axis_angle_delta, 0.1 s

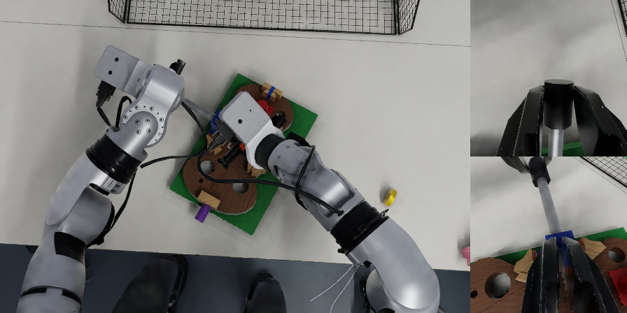R 360 34 97, 42 73 -54, 87 -50 0, 5. L 399 149 81, 33 25 -91, 93 -27 26, 22. Camera 144 -33 823, 22 5 -97, 21 -98 0

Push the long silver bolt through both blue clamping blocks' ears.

right position: -0.1 -0.1 -0.2; rotation: -0.40 0.88 0.26 0.6; gripper: 0.5
left position: -0.1 0.4 -0.1; rotation: 0.70 0.34 0.62 1.4; gripper: 1.0
